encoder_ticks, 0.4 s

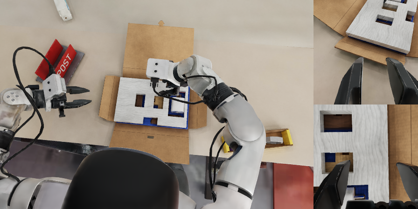R joints -86 -31 77 31 36 26 55, 337 12 48, -1 44 -90, 100 9 3, 60. L joints 1 76 0 3 -46 0 -64, 248 216 83, 40 -77 -50, -89 -45 -2, 27. Camera 83 -21 684, 29 6 -96, 19 -98 0
1071,1692,2919,2405,2459,2339,2678,60,2062,2908,2051,2085,1520,2044,1318,27

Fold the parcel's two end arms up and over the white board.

1132,1502,2863,2245,2518,2309,2667,38,1799,2816,1895,2321,1637,2006,1166,0
